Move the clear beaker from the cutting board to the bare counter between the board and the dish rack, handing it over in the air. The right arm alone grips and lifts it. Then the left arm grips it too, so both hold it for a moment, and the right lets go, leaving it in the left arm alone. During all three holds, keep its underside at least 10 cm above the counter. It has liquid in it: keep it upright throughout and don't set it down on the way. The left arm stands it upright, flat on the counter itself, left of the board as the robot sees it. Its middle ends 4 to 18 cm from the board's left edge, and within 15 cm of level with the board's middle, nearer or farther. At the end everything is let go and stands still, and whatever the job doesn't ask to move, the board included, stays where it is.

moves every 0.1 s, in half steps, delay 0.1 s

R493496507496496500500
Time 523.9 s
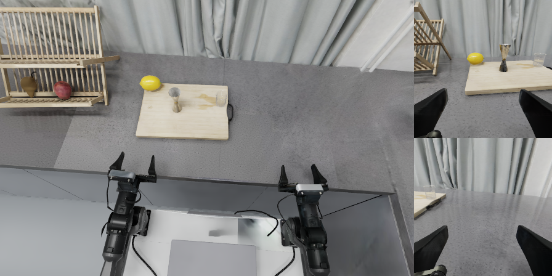C562 R584691324499507600600496501100 L444690333510504599599505490100

R485492512490492501500
R468480532481484500500
R453462548477478499500
R435450575472474499500
R423450593472472499500
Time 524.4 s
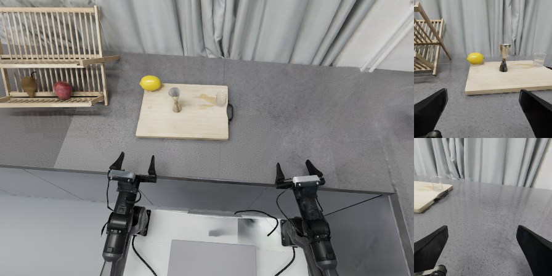C562 R579690328491521597599496510100 L444690333510504599599505490100

R410454611473472497500
R402458620473474497500
R397462624476476497500
R395464623476480497500
R394472620476482497500
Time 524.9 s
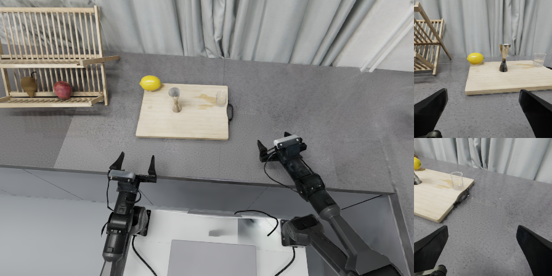C562 R560685350474543586595497530100 L444690333510504599599505490100

R397476617477484495500
R397478617480486494500
R399480616483486494500
R404484612486490496500
R412488607489490498500
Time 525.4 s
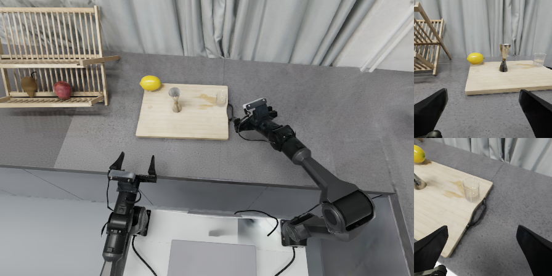C562 R539686376468560573591499541100 L444690333510504599599505490100

R430486586494494498500
R446480565499494502500
R471466531
R488452511507498504500
R498442496509500504500
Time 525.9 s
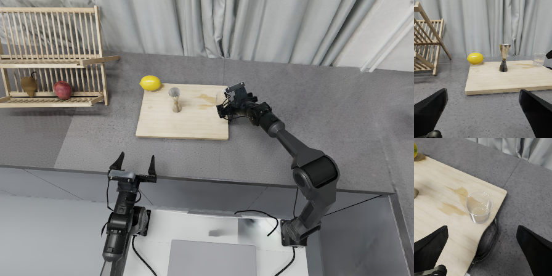C562 R526694393467568566590500544100 L444690333510504599599505490100

R499438494509500504500
R500438493508500505500
R502438494509500504500
R502444494509500504500
R502456494507500504500
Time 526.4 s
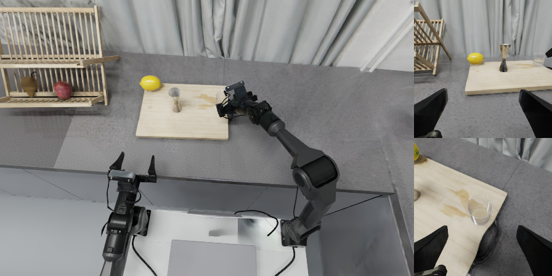C562 R526691393467567566590501544100 L444690333510504599599505490100

R502476497
R501492498
hold
hold
hold
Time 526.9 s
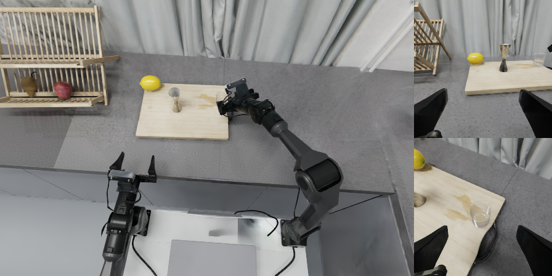C562 R526687392466565568590501544100 L444690333510504599599505490100

R491508513
R484516525
R475532543
R468550553498498499500
R471548548
R477538540
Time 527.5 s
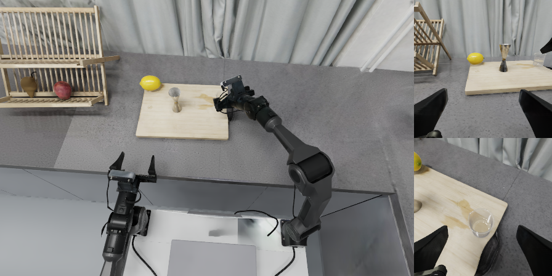C562 R522691398466565568589501545100 L444690333510504599599505490100

R483522530502500501494
R488514523503500502494
R490506515503500502488
R494502510503500502488
R496498507503500502488
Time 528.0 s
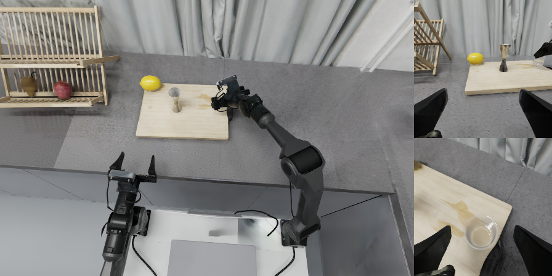C562 R520696403466566567589500545088 L444690333510504599599505490100

R497496505503500502488
R497498505503500502488
R498498503503500502488
R498498503502500501488
R499500502500500500488
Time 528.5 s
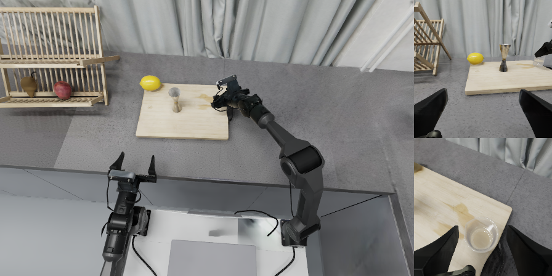C562 R520695403465565568589500545067 L444690333510504599599505490100

R500502500500500500488
R500502500500500500488
R500500500500500500488
R501500498500500500488
R501500498500500500488
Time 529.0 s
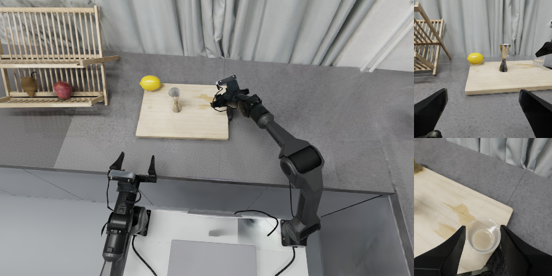C562 R519695403465564568589500545048 L444690333510504599599505490100

R501502498500500500494
R500502500500500500494
R500502500500500500494
R501500498500500500504
hold
hold
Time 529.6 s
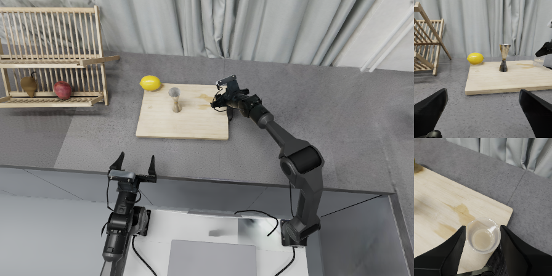C562 R519695404465564568589500545048 L444690333510504599599505490100

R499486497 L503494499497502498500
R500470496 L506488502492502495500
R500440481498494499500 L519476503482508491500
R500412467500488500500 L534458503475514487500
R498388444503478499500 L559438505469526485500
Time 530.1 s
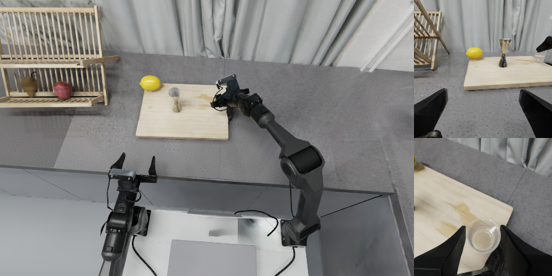C562 R519693402465566566589501547048 L445691333512512599599502488100

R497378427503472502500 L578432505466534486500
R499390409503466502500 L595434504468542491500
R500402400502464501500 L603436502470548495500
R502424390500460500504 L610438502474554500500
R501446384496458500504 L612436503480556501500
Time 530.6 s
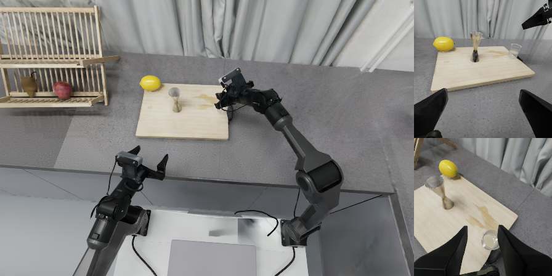C562 R518670386450563560576499565042 L461682333537533587593492463100

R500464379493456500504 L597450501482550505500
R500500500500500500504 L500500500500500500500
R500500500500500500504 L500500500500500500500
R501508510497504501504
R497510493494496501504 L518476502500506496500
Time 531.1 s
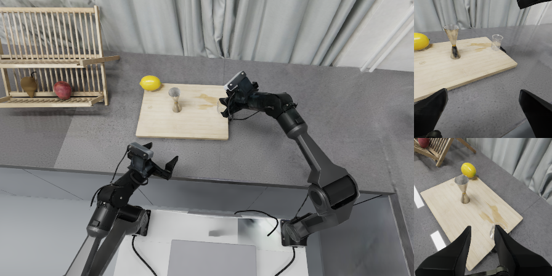C562 R518662375443561555567496574032 L469682333548542577586493450100

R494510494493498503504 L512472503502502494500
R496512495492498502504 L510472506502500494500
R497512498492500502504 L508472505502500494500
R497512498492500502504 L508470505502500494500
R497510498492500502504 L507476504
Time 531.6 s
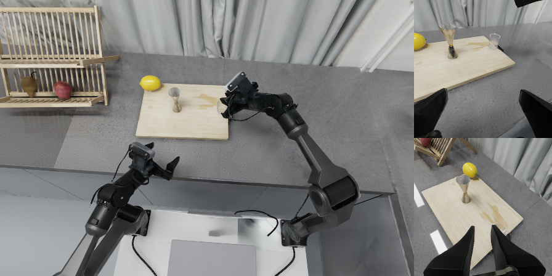C562 R518662375443561554566495575022 L470681333549542576586493449100

R498508499494500501504 L505486503
R499508502497500501504 L502494501
R500506504497500501504
R500504504498500499504
R501502503500500500504
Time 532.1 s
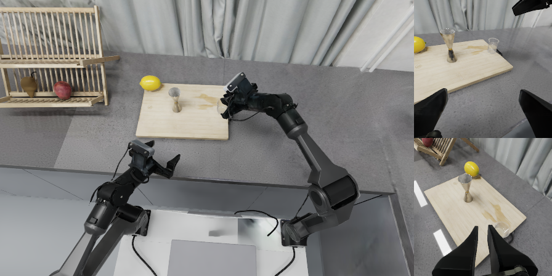C562 R518663374442562553566498575012 L470679333550541577586491449100

R502500501500500500504
R502498501500500500504
R500498500500500500504
R498498499500500500504
R498500499500500500504
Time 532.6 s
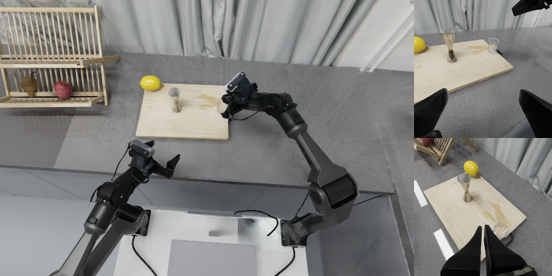C562 R518663374442562552566498575002 L470679333550541577586492449100

R498500499500500500504
hold
R506510506500506500540
R511522512500514500540
R523548527498528499540
R533568538498538499540
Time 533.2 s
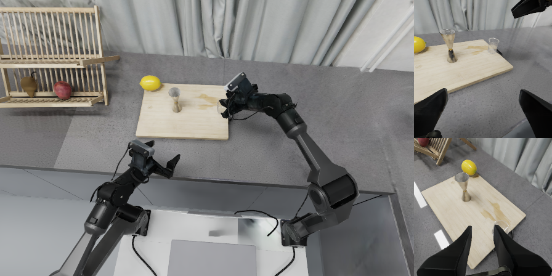C562 R519665375444563554570500572037 L470679333550541577586492449100

R537582543500542500540
R536592544502542501540
R527582536503534499524
R518566528504524498509
R509532515507512497500
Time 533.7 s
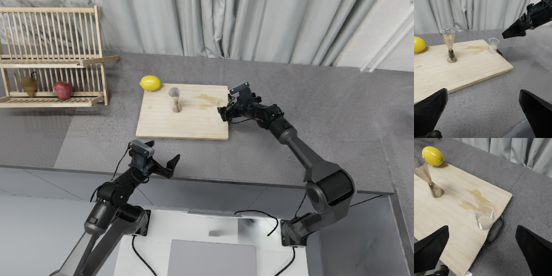C562 R526683382461566565587503549098 L470679333550541577586492449100

R502510508508504498500
R500496504508498498500
R498494503508496495500
R498494503508496495500
R496494502508496495500
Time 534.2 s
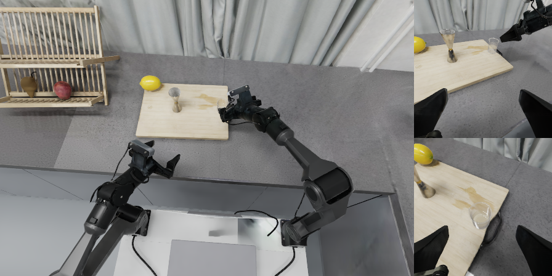C562 R527686383464566566589503545098 L470679333550541577586492449100

R498496503507496497500
R499498502505498496500
hold
hold
hold
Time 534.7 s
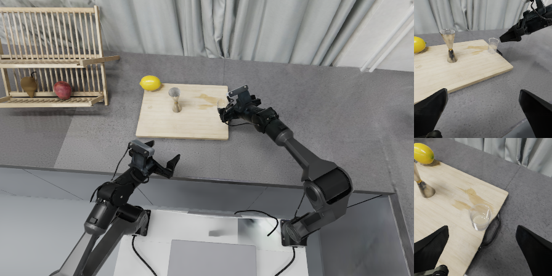C562 R527686384464564568588500547098 L470679333550541577586492449100

hold
hold
R494508510
R485518519
R475534536
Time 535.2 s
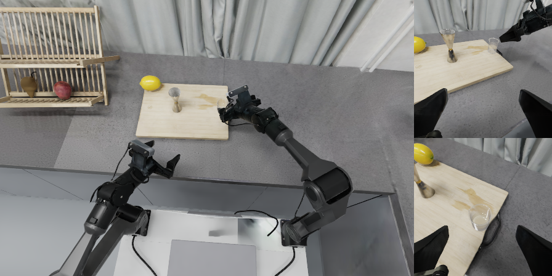C562 R526686384464564568589500546098 L470679333550541577586492449100

R467542548500498500500
R471534545
R476524537
R483510527503498502494
R486502522503498502494
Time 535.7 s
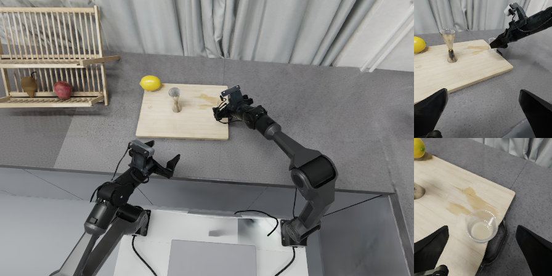C562 R522696391465566567588500547097 L470679333550541577586492449100

R490494515503498502488
R492490509503500502488
R495486504503500502488
R495484504503500502488
R498484503503500502488
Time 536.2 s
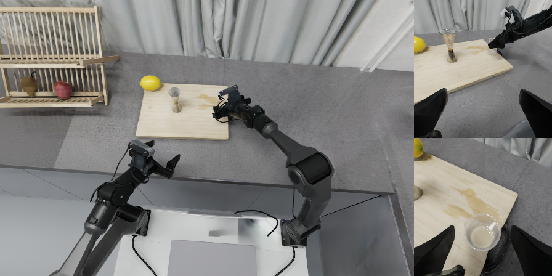C562 R521698393464566566588500547078 L470679333550541577586492449100

R498484503503500502488
R498488503502500501488
R499490502502500501488
R500494500502500501488
R501498498500500500488
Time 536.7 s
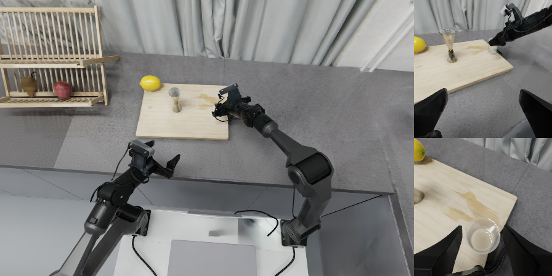C562 R520696394464564567588500547056 L470679333550541577586492449100

R501500498500500500488
R501500498500500500488
R501500498500500500488
R501500498500500500494
R501500498500500500494
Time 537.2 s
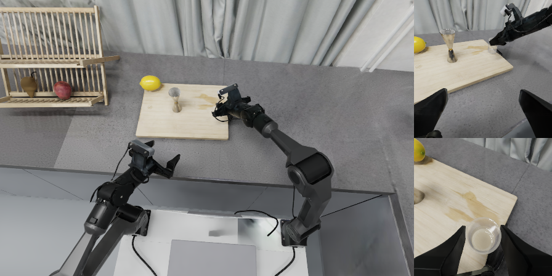C562 R520696394464564567588500547048 L470679333550541577586492449100

R501500498500500500494
R501500498500500500504
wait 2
R499482497 L508498498498504499500
R499464497500498500500 L514496497497508501500
R499432483500492500500 L529490495494516501500
R498404470502486501500 L541490491491522499500
R492390445502476501500 L557484489490532501500
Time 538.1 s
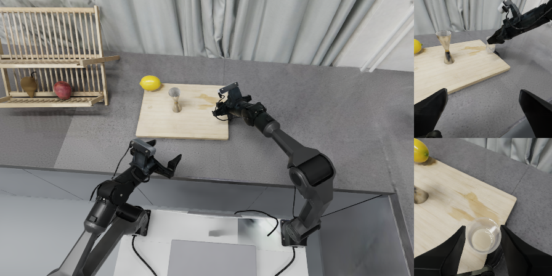C562 R520691392463565566587500549048 L473677333553542574583491445100

R493388429501470503500 L568480487490538501500
R495402411499462502500 L577474488493546500500
R497414401497458501500 L581472488494550498500
R496430391497452501500 L583472489499554497500
R494442384497450501500 L585472490500556496500
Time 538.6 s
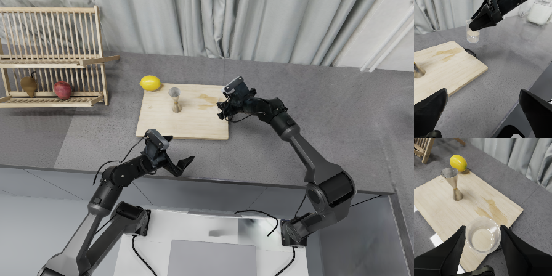C562 R519669376448563557573499569048 L486672332570545556566491425100

R491460378494448501500 L581474495504558493500
R488476371492446502500 L582474498506560490500
R487490373490446501500 L573478502510558488500
R486498377489448502500 L565480502510554485500
R486506400486456503500 L552482497508546484500
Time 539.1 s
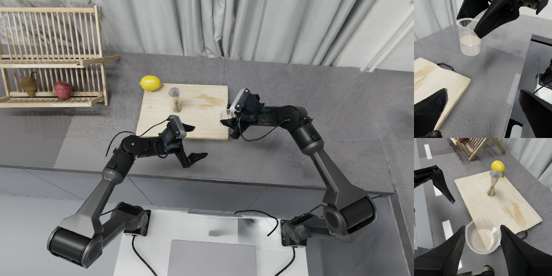C562 R519658352432563538545495589048 L500671337583545532537498407100

R485512419486464503500 L541480491506540483500
R485514450483476504500 L530478479502530482500
R485516471483486504500 L521474468499522483500
R485516486483490504500 L517470463496516483500
R486516489482492505500 L513468461494514484500
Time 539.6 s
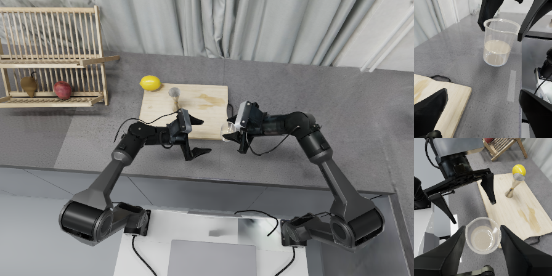C562 R519657340427563527530493595048 L504672342587543523523504403100

R486516489482492505500 L513470461492514483500
R487516491482494505500 L513470461492514483500
R487516494486496503500 L511474464493512486500
R491516499489498502500 L508480469495510490500
R494512501493498500500 L504488479497508493500
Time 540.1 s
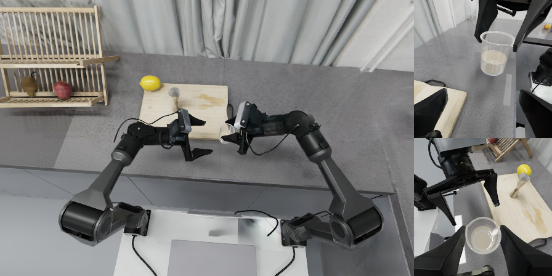C562 R517658339425563523528498596048 L506670340590539519520501402100

R498506499 L501496487
L500502493
L499502497
hold
hold
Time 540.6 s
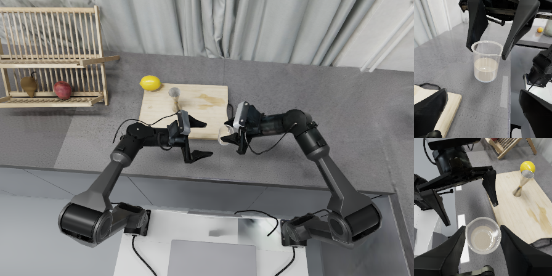C562 R517659339425563520527501596048 L506668337592537516517499401100

hold
L518500502499506502500
L533500504500510500500
L555498507500518500500
L570498509502522501500
L566498512502518501500
L556498510502512501500
L540498509502506501494
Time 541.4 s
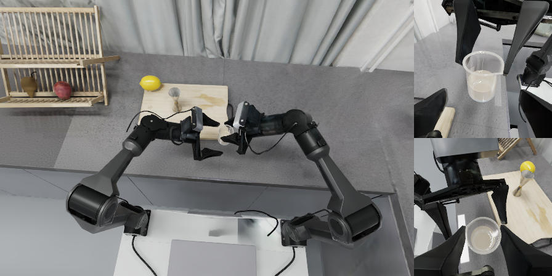C562 R517659339425563520527501596048 L517669338593538504505498400100

L532496506503504499494
L520496506503502499488
L513496506503500499488
L507494507503498499488
L506494506503498499488
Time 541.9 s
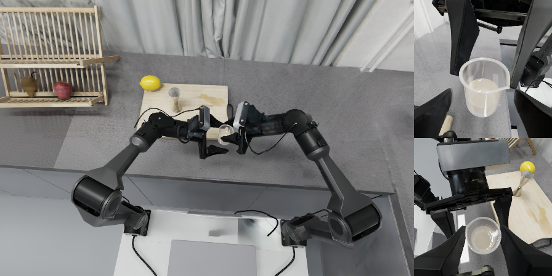C562 R517659339425563520527501596048 L521669338593538501502498400083

L504494505503498499488
L505494503503500499488
L505494503503500499488
L503496502502500501488
L502500501502500501488
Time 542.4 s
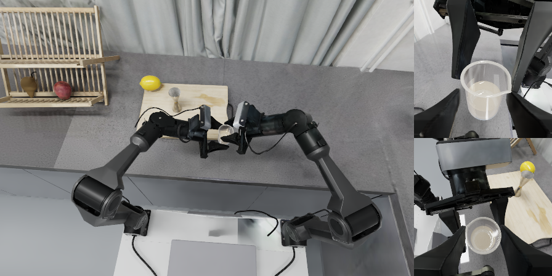C562 R517659339425563520527501596048 L521668339593538501502499400063

L500502500500500500488
L500502500500500500488
L498502499500500500488
L498502499500500500488
L497502501500500500488
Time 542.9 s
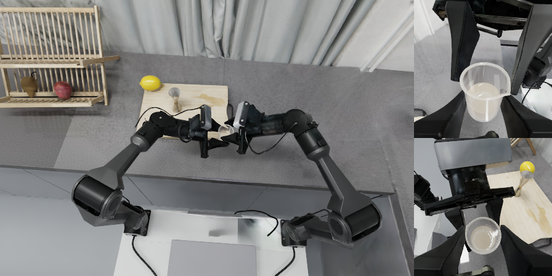C562 R517659339425563521527501596048 L522668339593537501502500400044

L497502501499500502494
L499502502499498502494
L499502502500498500494
L499502502500500500504
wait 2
R498500499500500500514
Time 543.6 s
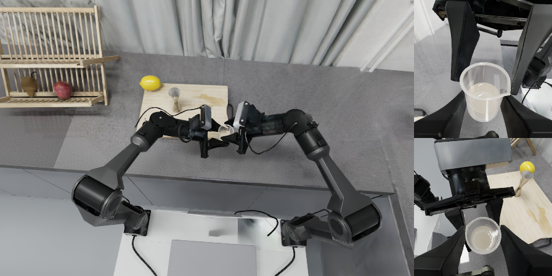C562 R517659339425563521527501596048 L522668339593537501502500400043

R498500499500500500512
R498500499500500500507
hold
hold
hold
R516502498500508500540 L486496503500492500500
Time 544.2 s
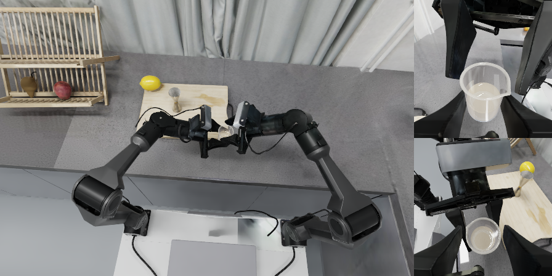C562 R517659339425563521527501596059 L522669339593538501502499400043

R532502494500516500540 L472492506500484500500
R555504492500528500526 L446488510500468500500
R578508498498540499507 L425482513501454498500
R588512504498546499500 L405486518500444500500
R591514506498550499500 L395490523500438500500
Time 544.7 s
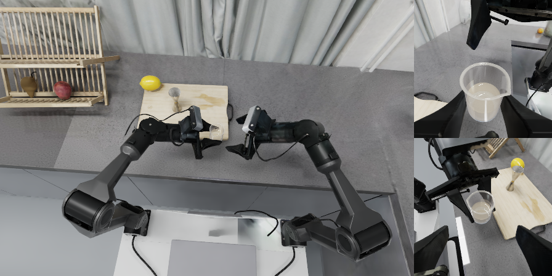C562 R525657336428562531540501592098 L513667340591537518520499402043

R590516512499552497500 L389496529500434500500
R588518514499552497500 L387502532500432500500
R575518517499544497500 L384504537501430503500
R564518519499538497500 L379506541501430503500
R541516522499524497500 L374508548501428503500
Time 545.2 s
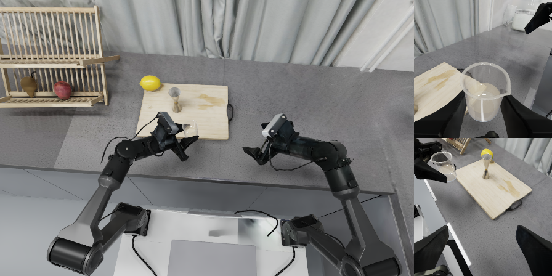C562 R540658334440562550565502576098 L491666344576536554559499419043

R525514523500516496500 L370508550501428503500
R515514524500510496500 L364506556503426502500
R514514523500508496500 L361504558505426503500
R510512521500506496500 L353502562507424504500
R510512521500506496500 L347500564507424507500
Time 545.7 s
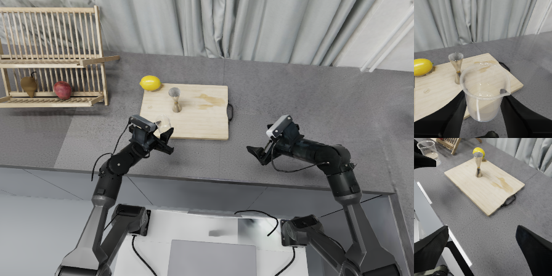C562 R543658334443562554570502571098 L468669351545538581588496452043

R509512520500504496500 L338500567509424508500
R506510516 L334500569511424509500
R503508509 L332510573512428510500
R501506506 L333522575514430511500
L342538572515442514500
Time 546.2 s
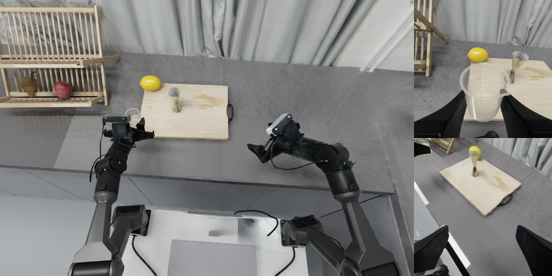C562 R545659336445563555572501570098 L440675360504542591600494498043

L350552570515452517500
L373560561519468519500
L422532547520490520500
L453538548521506519500
L476542544522520517500
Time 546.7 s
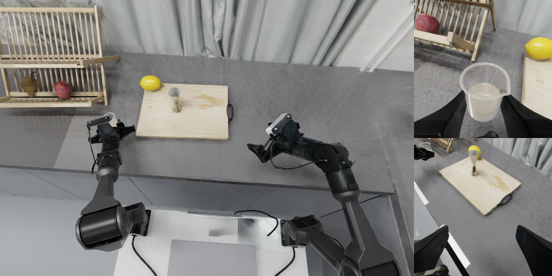C562 R545660336446563555572501570098 L413695368474546585595496531043

L484558540524526515500
L504540531523530512500
L519516529524532511500
L526490526525530509500
L530492519519526507500
